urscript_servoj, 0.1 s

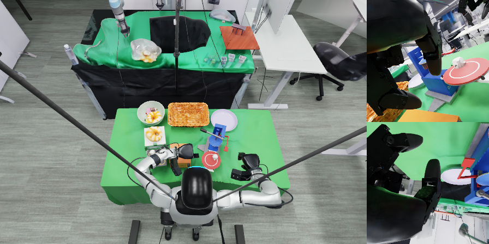R joints -8 -113 54 -17 11 -5 -46, 240 -281 193, 25 8 -96, 91 32 27, 28, tips -3 69 125, 2 105 125, -40 49 63. L joints -53 47 -64 5 51 -26 22, 282 7 156, 27 -24 -93, 17 97 -19, 43, tips -14 -61 124, -14 -113 123, -51 -47 58. Camera -164 47 1265, 53 1 -85, 3 -100 1
servoj([-0.1396, -1.9705, 0.9494, -0.3005, 0.1965, -0.0953, -0.7955]) # right
rq_move(183) # right
set_thumb([-0.003, 0.069, 0.125]) # right
set_index([0.002, 0.105, 0.125]) # right
set_middle([-0.040, 0.049, 0.063]) # right
servoj([-0.9231, 0.8245, -1.1161, 0.0843, 0.8862, -0.4506, 0.3848]) # left
rq_move(141) # left
set_thumb([-0.014, -0.061, 0.124]) # left
set_index([-0.014, -0.113, 0.123]) # left
set_middle([-0.051, -0.047, 0.058]) # left

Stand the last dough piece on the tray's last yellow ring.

rq_move(171) # right
set_thumb([-0.003, 0.070, 0.125]) # right
set_index([0.002, 0.104, 0.125]) # right
servoj([-1.0379, 0.4994, -1.1798, 0.2145, 0.9980, -0.3314, 0.2597]) # left
rq_move(123) # left
